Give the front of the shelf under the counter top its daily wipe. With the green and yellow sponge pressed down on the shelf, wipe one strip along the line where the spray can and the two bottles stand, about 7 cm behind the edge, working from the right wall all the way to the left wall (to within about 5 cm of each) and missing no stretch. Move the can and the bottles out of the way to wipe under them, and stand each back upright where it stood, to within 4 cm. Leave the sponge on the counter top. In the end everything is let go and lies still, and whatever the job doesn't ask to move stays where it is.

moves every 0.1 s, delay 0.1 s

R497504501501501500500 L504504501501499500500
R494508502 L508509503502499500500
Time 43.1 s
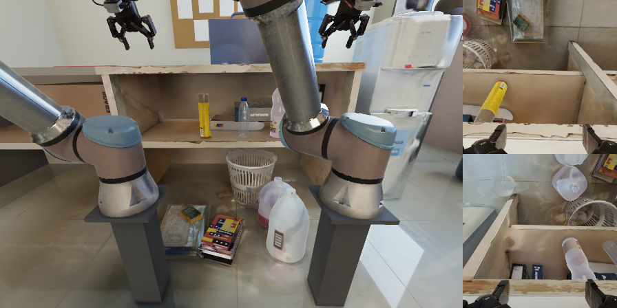C522 R597482460499587549400499500088 L414481461502587549400501502088

R492512503503502500500 L511513504503498500500
R490514504504502500500 L514516505504498500500
R489515504504502500500 L515517505504498500500
R488516505504502500500 L516517505504498500500
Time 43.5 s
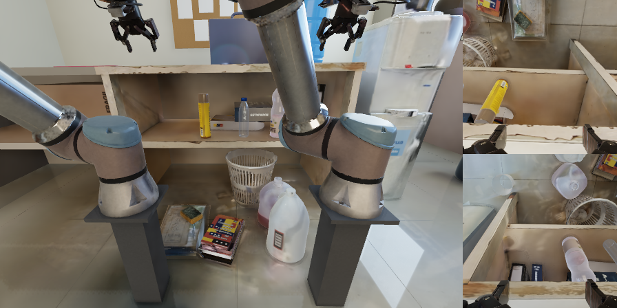C522 R595484461500586550400499501088 L417483462501586551400501500088

R488516505504502500500 L516518505504498500500
R488516505504502500500 L516517505504498500500
R488516504504503500500 L516518505504498500500
R488516504504503500500 L516518506504498500500
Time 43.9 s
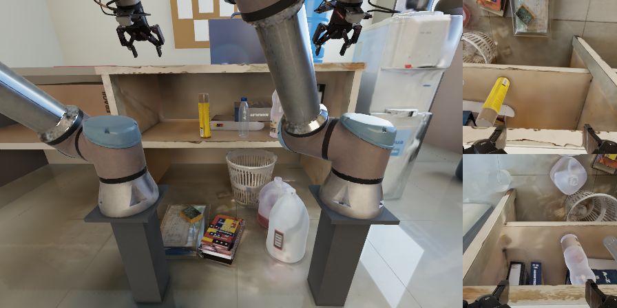C522 R592488462501585553400499503088 L421487463501584554400501499088

R488516504504503500500 L516518506504498500500
R488516504504502499500 L516518506504498501500
R488516504504502499500 L516518506504498501500
R488516505504502499500 L516518505505498501500
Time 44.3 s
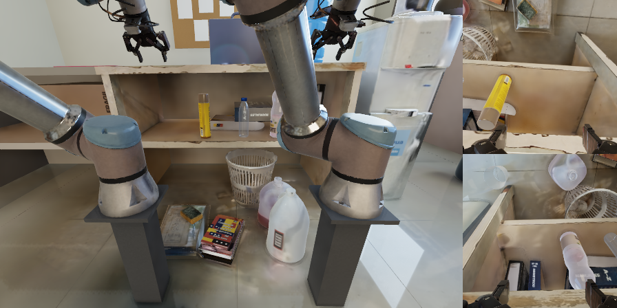C522 R589492463502583556400499505088 L424492464499582557400501497088

R488516505504502500500 L516518505505498500500
R489516504504503500500 L516517505505498500500
R489516504504503500500 L516517505504498500500
R489516504504503500500 L516517505504497500500
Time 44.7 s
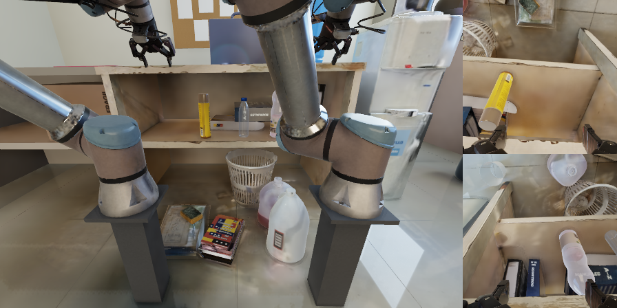C522 R587496464504581559400500507088 L428496466498580560400501496088

R488516505504502499500 L516518506504497500500
R488516505504502499500 L516518506504497501500
R488516505504502499500 L516518506504498501500
R488516505505502499500 L516518506504498501500
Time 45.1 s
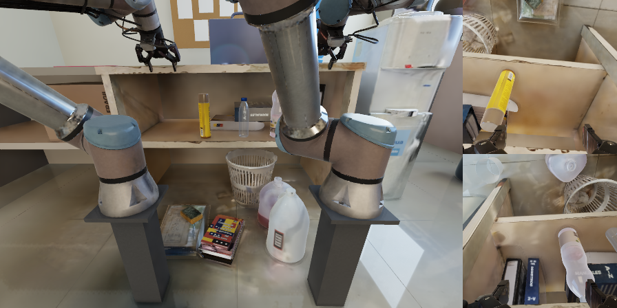C522 R584500465505579561400500509088 L432500467497578562400501493088

R488516505505503500500 L516518505505498501500
R488516504505503500500 L516518505505498500500
R488516505505502500500 L516518506505498500500
R489516505505502499500 L515518506505498500500
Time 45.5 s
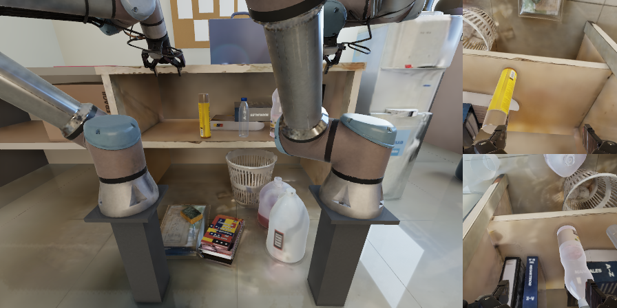C522 R581503466507577564401500511088 L436504468495576565400501492088

R489516506505502499500 L515518507505498501500
R489516507505502499500 L515519507505498501500
R489516507505502499500 L515519507505498501500
R489516507505502499500 L515519507505498501500
